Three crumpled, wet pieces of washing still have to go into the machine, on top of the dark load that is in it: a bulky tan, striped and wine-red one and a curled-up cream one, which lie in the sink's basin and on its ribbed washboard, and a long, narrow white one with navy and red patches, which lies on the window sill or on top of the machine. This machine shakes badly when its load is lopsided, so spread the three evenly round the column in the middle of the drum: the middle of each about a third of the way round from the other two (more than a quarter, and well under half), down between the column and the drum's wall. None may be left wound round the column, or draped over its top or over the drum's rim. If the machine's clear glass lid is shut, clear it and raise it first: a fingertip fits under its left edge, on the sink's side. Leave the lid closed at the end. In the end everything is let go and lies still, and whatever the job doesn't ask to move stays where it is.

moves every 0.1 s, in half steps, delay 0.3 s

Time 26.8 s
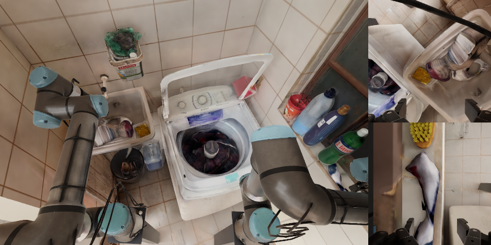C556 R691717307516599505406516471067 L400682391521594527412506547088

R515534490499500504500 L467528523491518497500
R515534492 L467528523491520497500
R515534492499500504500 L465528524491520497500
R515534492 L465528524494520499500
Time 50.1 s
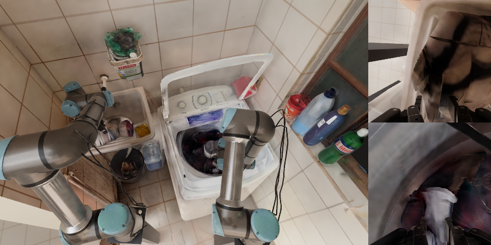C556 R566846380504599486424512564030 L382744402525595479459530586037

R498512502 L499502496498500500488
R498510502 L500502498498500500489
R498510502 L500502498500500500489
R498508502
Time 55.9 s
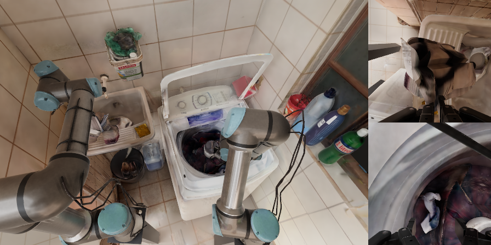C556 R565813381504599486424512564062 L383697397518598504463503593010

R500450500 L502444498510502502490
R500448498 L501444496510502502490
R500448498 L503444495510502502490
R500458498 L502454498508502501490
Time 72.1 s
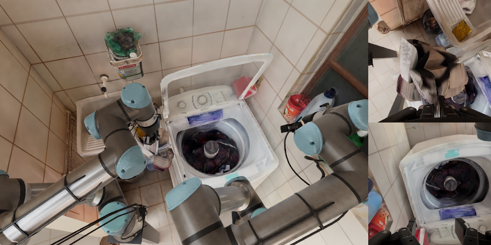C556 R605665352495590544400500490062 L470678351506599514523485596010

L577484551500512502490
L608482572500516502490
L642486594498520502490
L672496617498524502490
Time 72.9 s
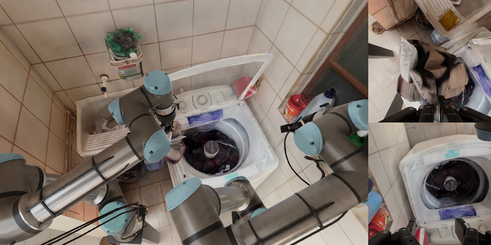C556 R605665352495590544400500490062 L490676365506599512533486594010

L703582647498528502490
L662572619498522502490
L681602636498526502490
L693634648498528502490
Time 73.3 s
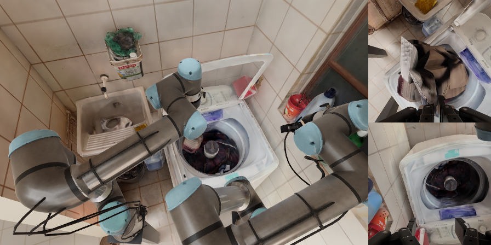C556 R605665352495590544400500490062 L514681381506599511543487589010

L654614620500524500490
L668648632500526500490
L671680640500528500490
L634650611500522502490
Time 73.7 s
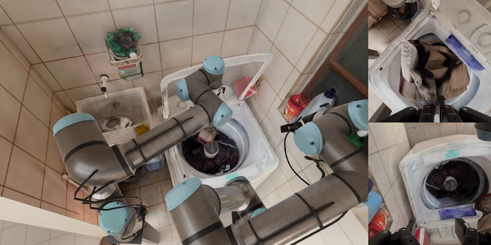C556 R605665352495590544400500490062 L537693397506599510553489584010

L640682618498526502490
L638706618498526502490
L605670593498522500490
L606694595498522500490
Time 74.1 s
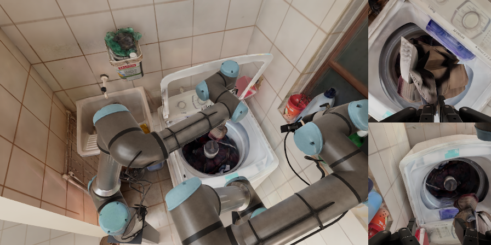C556 R605665352495590544400500490062 L555711412507599509561489578010

L597706592500522500490
L593722591500524500490
L569678568500518500490
L558672562500518500490
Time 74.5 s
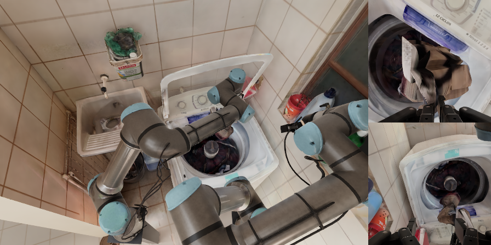C556 R605665352495590544400500490062 L569734424507599507569490572010

L546658552500516500490
L537642543500514500490
L528614534500510500490
L518578524500508500490
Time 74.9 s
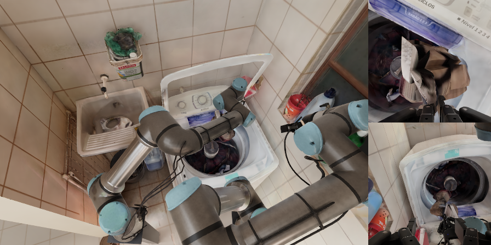C556 R605665352495590544400500490062 L578756432508599507574490566010

L508546515
L503526510
L501512506
L501508504
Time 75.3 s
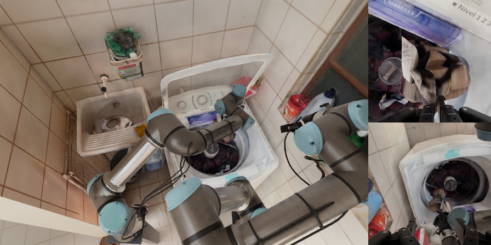C556 R605665352495590544400500490062 L581769435508599506577490563010

L499504504
L498502502
hold
hold
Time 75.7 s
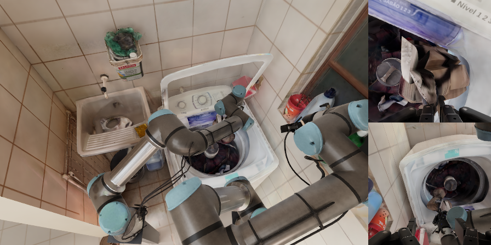C556 R605665352495590544400500490062 L581770436508599506578490562010

hold
hold
hold
hold
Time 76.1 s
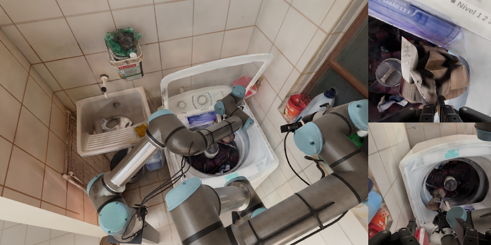C556 R605665352495590544400500490062 L581770436508599506578490562010

hold
hold
hold
hold
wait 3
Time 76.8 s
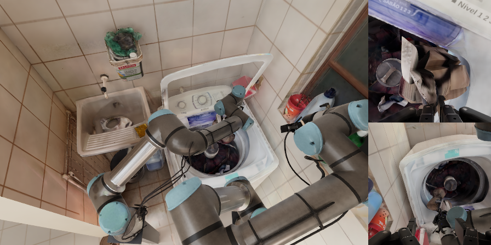C556 R605665352495590544400500490062 L581771436508599506578490562010

hold
hold
hold
hold
hold
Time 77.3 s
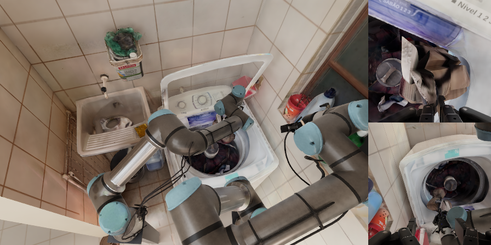C556 R605665352495590544400500490062 L581770436508599506578490562010

hold
hold
hold
hold
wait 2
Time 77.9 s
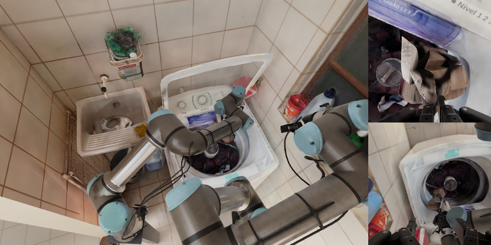C556 R605665352495590544400500490062 L581770436508599506578490562010

hold
hold
hold
hold
hold
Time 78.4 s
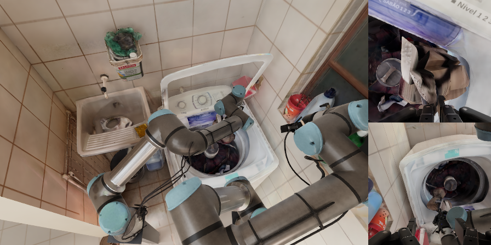C556 R605665352495590544400500490062 L581770436508599506578490562010

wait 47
L502512502500496500490
L502524502500494500490
L502536502498492498490
L504544501498490498490
L504548501498490498490
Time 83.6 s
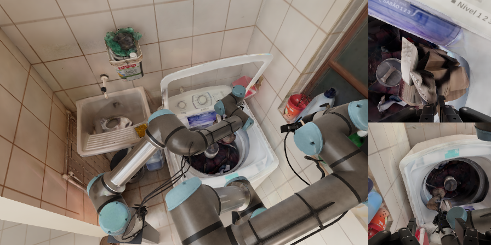C556 R605665352495590544400500490062 L581771436508599506577490563010

L504550501500490498490
L503550504500490498490
L503550504500490498490
L500552502500490498490
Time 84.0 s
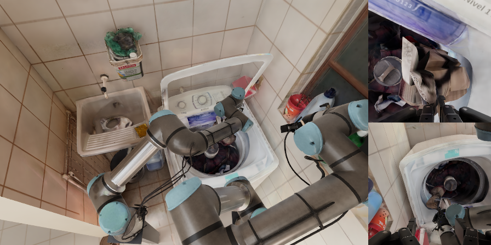C556 R605665352495590544400500490062 L582776436508599506575490566010

L500552502500490498490
L500552502500490498490
L501552504500490498490
L501552504500490498490
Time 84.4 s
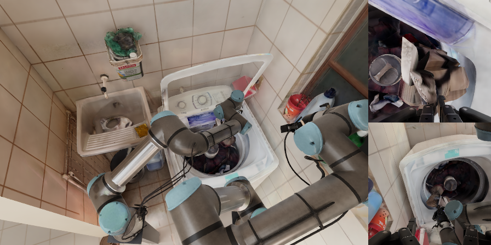C556 R605665352495590544400500490062 L582782437509599507572489569010

L501552504500490498490
L500552502499490496490
L500552502499492496490
L498550502500492498490
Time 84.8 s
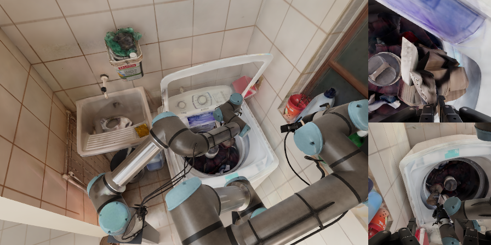C556 R605665352495590544400500490062 L582788437510599507569488571010

L499550504502494498490
L497552505
L497552505
L497552505502496500490
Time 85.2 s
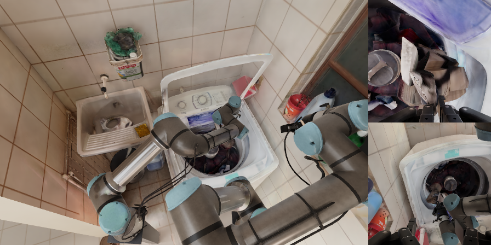C556 R605665352495590544400500490062 L583794437511599507566487574010

L495552505
L495552505504496499490
L495552505
L495550507506496499490
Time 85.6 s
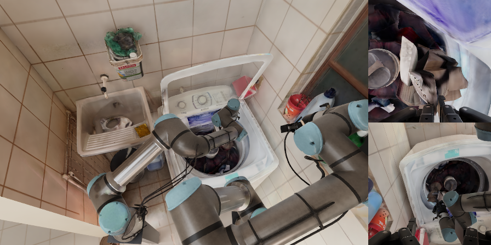C556 R605665352495590544400500490062 L582800438511599508565486574010

L493550507506496499490
L493550509506496499490
L493550509506498501490
L493550509506498501490
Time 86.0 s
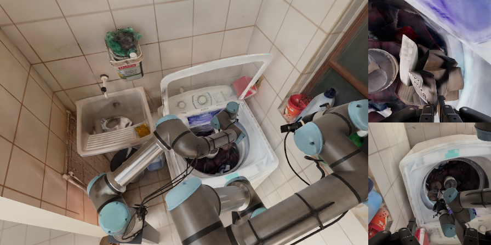C556 R605665352495590544400500490062 L582806439511599510564485575010

L491552509506498501490
L491552509506498501490
L493542507
L491542509
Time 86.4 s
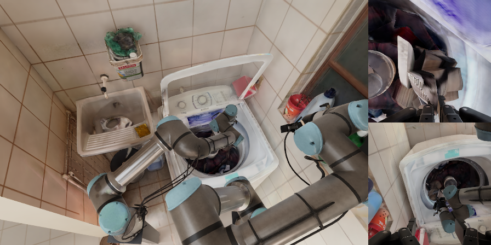C556 R605665352495590544400500490062 L581811440511598513563483575010

L492540511506500501490
L490540514506500501490
L490538516508500501490
L490536514506500501490
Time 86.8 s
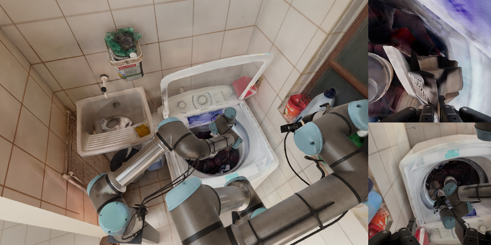C556 R605665352495590544400500490062 L580816441511598515563481575010

L492534513506500501490
L492532511
L492528511504500501490
L491528509
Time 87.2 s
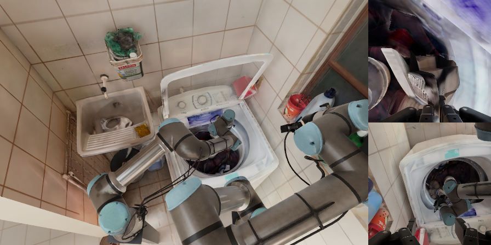C556 R605665352495590544400500490062 L579821442511598518563479575010

L491524509504498501490
L491524507
L491524505
L488526504502498502490
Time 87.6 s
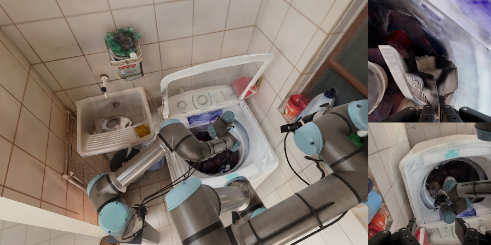C556 R605665352495590544400500490062 L579823444511597520563478574010

L488526502
L488528500
L486528500
L488526500500500502490
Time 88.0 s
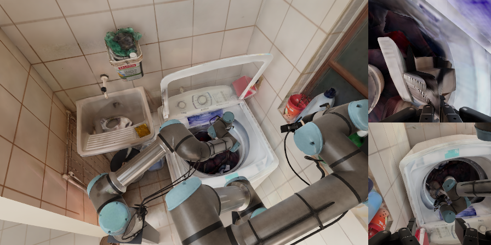C556 R605665352495590544400500490062 L579824445511597522563476574010

L488524500
L490522500
L490522500
L490522498501500504490
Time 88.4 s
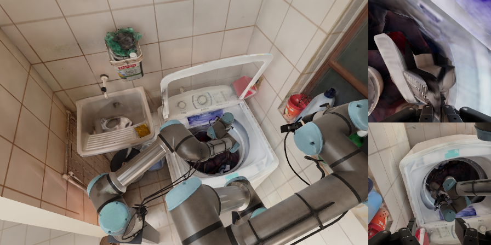C556 R605665352495590544400500490062 L579826446511597523563475574011

L488522498
L488522498
L488524498
L488524498
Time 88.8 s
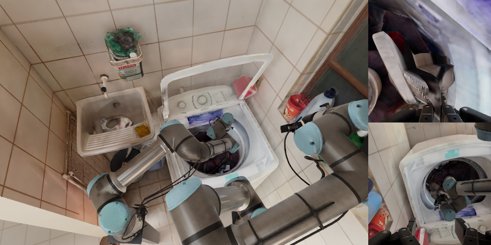C556 R605665352495590544400500490062 L579827446511596524563475574011

L487526496
L485526496
L485528496499500504490
L485526494
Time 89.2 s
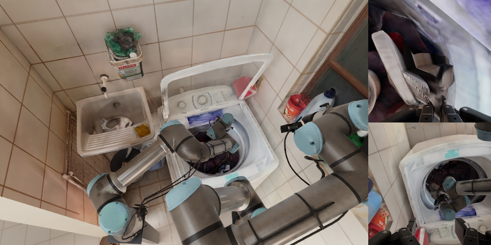C556 R605665352495590544400500490062 L579827447511596525563474573011

L485526494
L485526494
L485524492
L485524492
L483524493
L485524492
L485524492
L485524492
L485524492
L485524492
L485524492
L485524492
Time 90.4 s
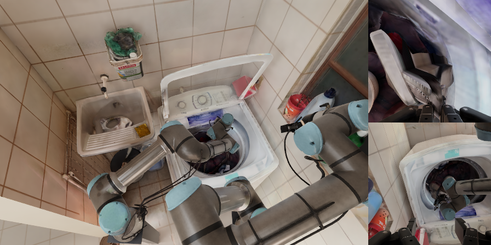C556 R605665352495590544400500490062 L579827447511596525563474573011

L489512494498498502524
L493502497498498502524
L498496498500500500524
L495486495498500500524
L495474493500500500523
L499458494500500500508
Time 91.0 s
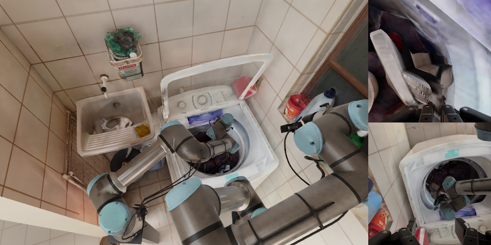C556 R605665352495590544400500490062 L579827447511596525563474573012

L499450492
L498448490
L498448486
L496448486
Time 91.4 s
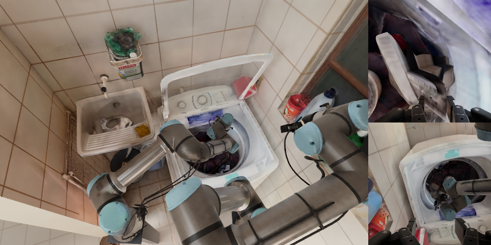C556 R605665352495590544400500490062 L578825446511596525563474573035

L496452486
L496452486
L496452486
L496450486
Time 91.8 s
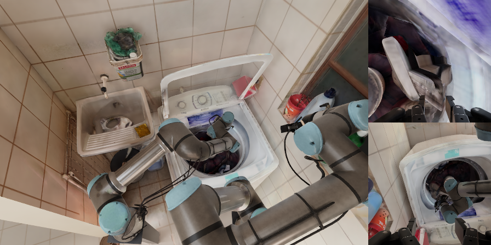C556 R605665352495590544400500490062 L577819445510596525563474573035

L496448486
L496448486
L496448486
L496448486
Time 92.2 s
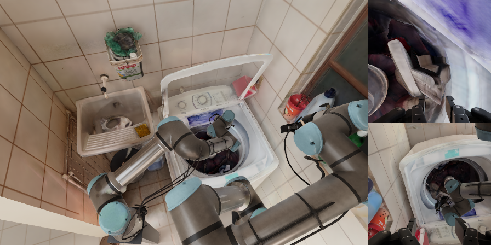C556 R605665352495590544400500490062 L577814443510596525563474573035

L496452486
L497464490
L497474494
L497484496
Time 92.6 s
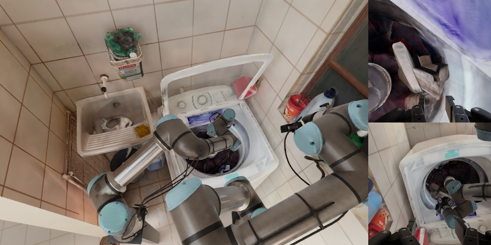C556 R605665352495590544400500490062 L576808442510596525563474573035

L500490498
L500494498
hold
hold
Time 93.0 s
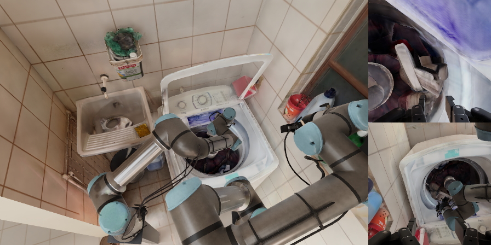C556 R605665352495590544400500490062 L576805441510596525563474573035

hold
hold
hold
hold
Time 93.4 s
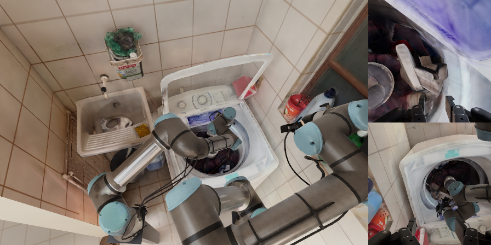C556 R605665352495590544400500490062 L576804441510596525563474573035

hold
L498496500
L488474502500494498500
L474442502500486498500
L456398501499476496500
L431354498501466494500
L406316492501458492500
L380286482500450490500
L398326483501458492500
L376312470501454492500
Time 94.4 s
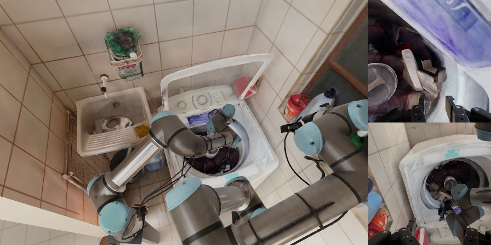C556 R605665352495590544400500490062 L570792441509596526554473580035

L352300458500448490500
L377340462501458492500
L346322447502450490500
L319316429502442490500
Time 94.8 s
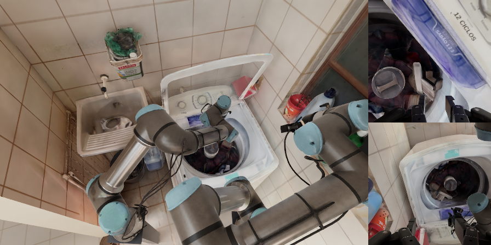C556 R605665352495590544400500490062 L557768438508596528537471588035

L349354438503452491500
L318344421502446490500
L295348402502440488500
L330380419502452490500
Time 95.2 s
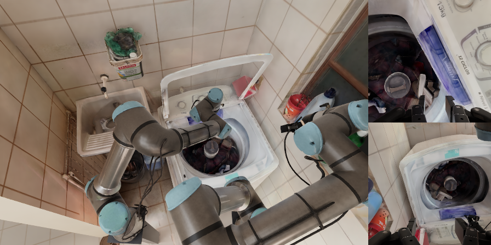C556 R605665352495590544400500490062 L538747432506595530516469594035

L304382399502446488500
L288394383504442487500
L327420403502452490500
L309428388504448489500
